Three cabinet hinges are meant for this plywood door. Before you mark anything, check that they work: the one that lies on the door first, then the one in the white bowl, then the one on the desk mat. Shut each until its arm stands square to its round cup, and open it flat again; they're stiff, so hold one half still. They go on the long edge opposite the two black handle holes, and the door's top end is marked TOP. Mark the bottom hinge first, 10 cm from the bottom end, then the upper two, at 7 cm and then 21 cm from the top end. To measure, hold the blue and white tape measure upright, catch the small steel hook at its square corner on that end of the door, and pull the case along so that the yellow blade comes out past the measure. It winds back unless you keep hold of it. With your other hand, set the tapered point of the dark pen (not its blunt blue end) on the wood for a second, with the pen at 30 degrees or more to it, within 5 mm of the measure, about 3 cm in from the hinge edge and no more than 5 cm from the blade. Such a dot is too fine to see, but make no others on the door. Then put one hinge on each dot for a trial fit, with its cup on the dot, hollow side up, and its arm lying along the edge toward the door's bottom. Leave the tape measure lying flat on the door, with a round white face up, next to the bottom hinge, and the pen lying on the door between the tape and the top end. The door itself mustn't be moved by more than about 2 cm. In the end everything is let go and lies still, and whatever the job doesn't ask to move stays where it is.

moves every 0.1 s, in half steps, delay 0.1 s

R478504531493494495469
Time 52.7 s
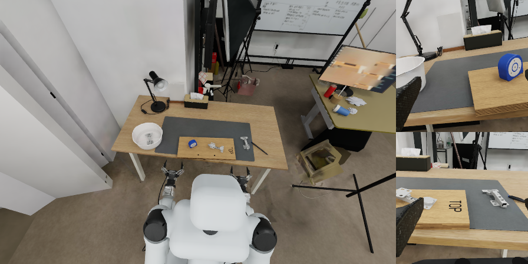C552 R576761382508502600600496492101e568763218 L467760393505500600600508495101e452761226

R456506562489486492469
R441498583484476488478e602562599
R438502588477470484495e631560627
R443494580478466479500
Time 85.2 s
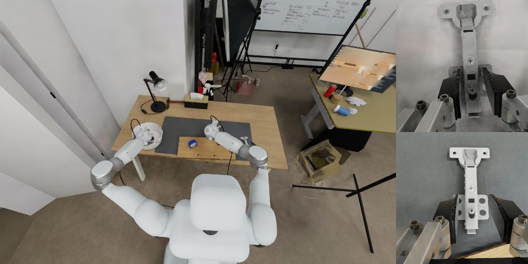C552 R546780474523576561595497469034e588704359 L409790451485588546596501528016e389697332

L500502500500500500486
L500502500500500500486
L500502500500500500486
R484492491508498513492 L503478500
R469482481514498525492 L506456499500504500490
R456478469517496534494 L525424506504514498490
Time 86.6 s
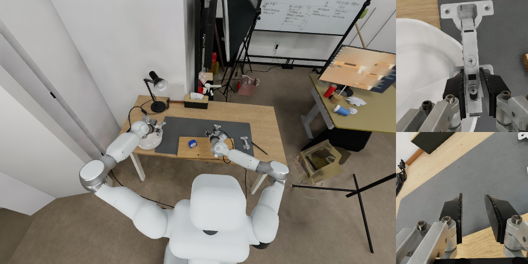C552 R522766460473542586572569489026e615723341 L439758453522580556596492474016e387682327

R450478460520496541500e508578457 L589474509513544495490
R447478460520496541500e497586456 L586482510512544494490
R451480463520496544500 L586484510512544494490
R457484467520496538500 L586502507512544494490
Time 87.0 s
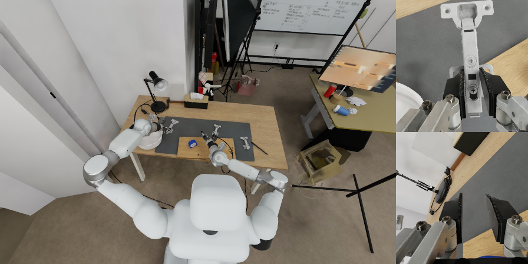C552 R512759453461517591548588504026e616737334 L459753454544573552581492442016e391679333

R462488471517496532500 L586512510513544492490
R477494484509498519500e480554473 L582538509512542494490
R490500493501500508500e485540477 L579556509511542495490
L569568507508536496490
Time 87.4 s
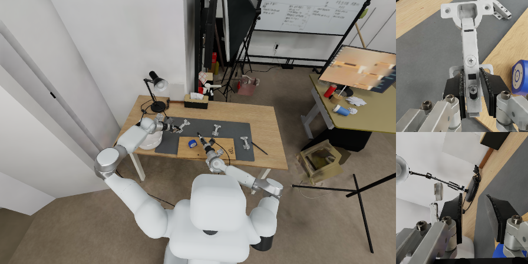C552 R507757449458503591534593512026e613747329 L477758455564565541557496418016e399682343

L557568509508530496490
L528540505504516498490
L505512506
L498494506
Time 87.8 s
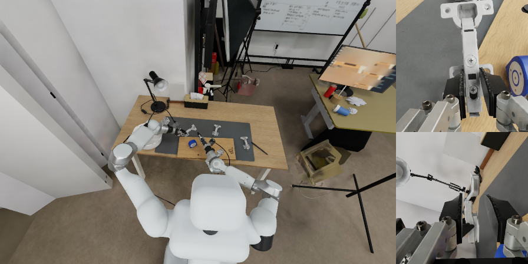C552 R507757449458503591533594512026e612749328 L484768456569563534546497411016e407687351

L503494502
L504494501
L504496501
L503498500
hold
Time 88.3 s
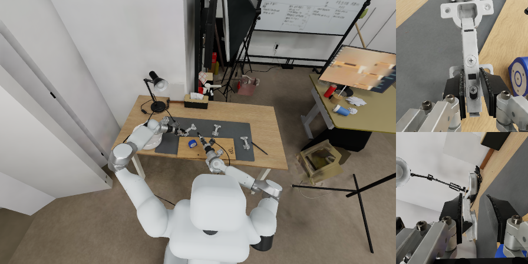C552 R507757449458503591533594512026e612749328 L484767456570563534546498411016e407687351

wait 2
R493500517
R486502534503500500500
R483500544
R487502547e462514515
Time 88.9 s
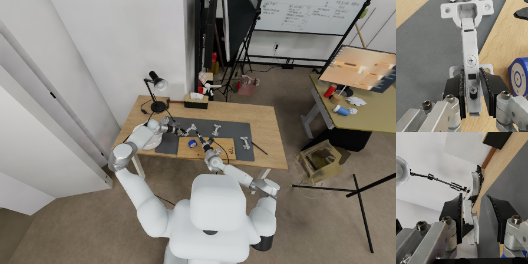C552 R504758454457502590533593513026e608750330 L485767456570563534546498411016e407687351

R490500539e469514510
R496504529
R498504516500500500474
R500498510500500500474
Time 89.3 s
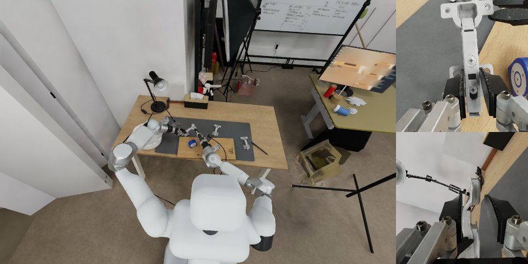C552 R501758459457502590533593513016e603751332 L485767456570563534546498411016e407687351

R503498507500500500485
R502498504
R502498504
R502498504
